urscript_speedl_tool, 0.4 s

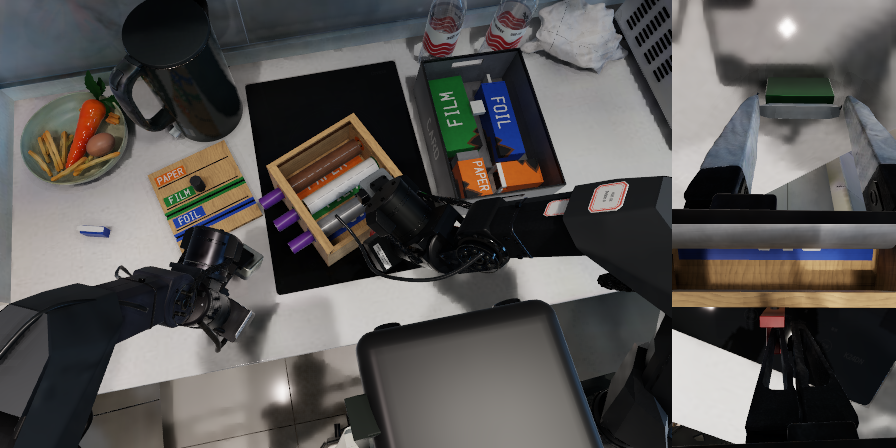R 82 653 185, -24 90 36, 82 0 57, 0. L -178 714 68, 0 100 1, 85 0 -53, 46. Camera 743, 0 96 29, 100 0 0

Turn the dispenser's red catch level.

speedl(in_tool([-0.006, -0.035, 0.010, 0.00, 0.00, 0.00]), a=5) # right
rq_move(255) # right
speedl(in_tool([0.023, 0.036, -0.037, -0.01, 0.15, 0.01]), a=5) # left
rq_move(253) # left
